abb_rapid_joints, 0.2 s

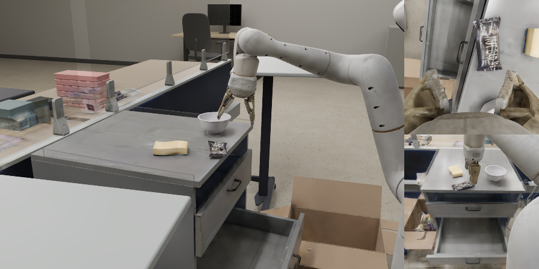R joints 19 20 18 52 -10 99 -70, 624 -43 108, 14 6 -99, 97 21 15, 103. Camera 293 1282 520, 31 -90 -32, -95 -32 -1
MoveAbsJ [18.9,20.4,17.8,52.2,-9.9,98.6,-69.7], vmax, fine, tool0;
g_MoveTo 102.5;

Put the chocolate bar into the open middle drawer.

MoveAbsJ [23.3,22.2,13.8,51.4,-9.5,98.6,-70.8], vmax, fine, tool0;
g_MoveTo 102.1;
